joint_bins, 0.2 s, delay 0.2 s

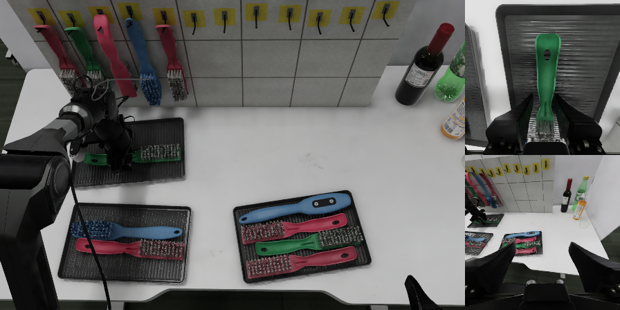R joints 7 1 -29 4 64 0, 102 -283 259, 86 16 -48, 13 -99 -10, 99. L joints -2 126 -87 -1 55 -99, 412 291 16, -3 0 -100, 99 12 -3, 38. Camera -6 -2 853, 46 4 -89, 3 -100 -3

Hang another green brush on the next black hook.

128 128 128 128 128 128 255 128 128 128 127 129 127 0
